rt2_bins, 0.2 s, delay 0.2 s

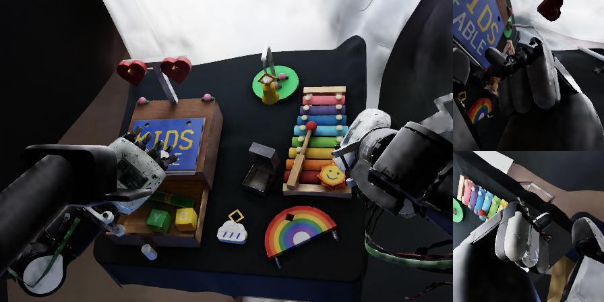R 320 -266 127, -16 -39 -91, -82 -46 34, 32, tips 12 96 75, 12 39 80, 17 73 10, 36 72 1, 51 71 -11. L 364 138 113, 38 -22 -90, 70 -57 43, 21, tips 39 -94 72, 37 -46 75, 22 -73 14, 35 -72 0, 48 -70 -14. Camera -5 -194 724, 53 26 -80, 14 -97 -22

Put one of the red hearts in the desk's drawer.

0 128 128 128 128 128 128 159 128 128 128 128 128 128 128 128 128 128 128 128 128 128 128 148 128 149 163 129 108 117 128 124 129 128 132 129 128 128 128 128 128 128 128 128 128
